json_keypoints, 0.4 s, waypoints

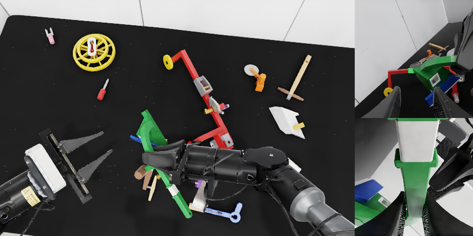R 256 56 190, 9 96 -26, -64 26 73, 14. L 263 149 215, 66 -73 -16, -73 -58 -36, 32. Camera 103 -8 800, 36 3 -93, 9 -100 0
{"right": {"points": [245.0, -59.8, 221.1, 266.9, 51.3, 177.8, 245.1, 59.9, 202.5]}, "left": {"points": [184.0, 236.3, 234.2, 244.6, 133.5, 205.3, 282.4, 163.7, 224.1]}}

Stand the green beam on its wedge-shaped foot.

{"right": {"points": [272.4, -48.2, 240.0, 283.5, 67.7, 209.4, 273.2, 71.4, 226.2]}, "left": {"points": [171.3, 231.9, 230.6, 221.2, 122.8, 204.4, 262.4, 150.3, 219.4]}}
